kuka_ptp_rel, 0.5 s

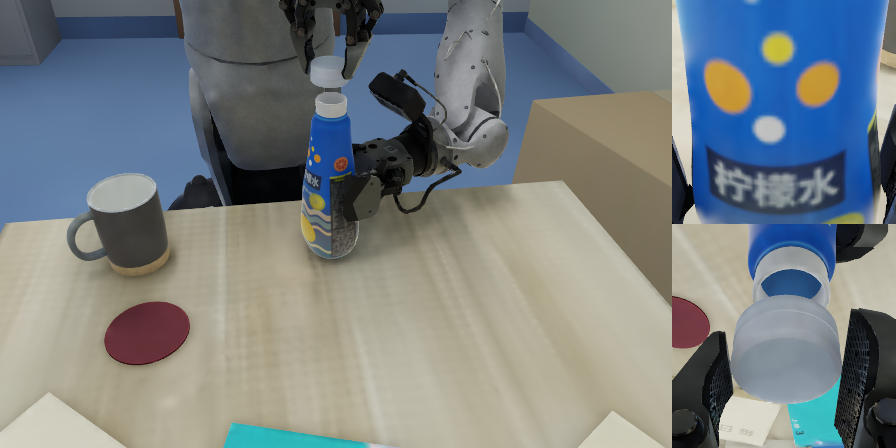R joints 26 -96 -17 -101 -12 -53 59, 232 95 249, 0 -1 -100, 34 94 -1, 43. L joints 112 -68 -77 -90 106 -36 47, 236 90 102, 50 -87 1, -87 -50 0, 74. Camera 797 45 478, -79 8 -61, 9 100 2

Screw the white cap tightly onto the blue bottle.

R: PTP_REL {A1 -3.04, A2 -1.41, A3 -3.62, A4 1.19, A5 -5.87, A6 1.83, A7 -3.74}
R: GRIP(36.7)
L: GRIP(49.6)
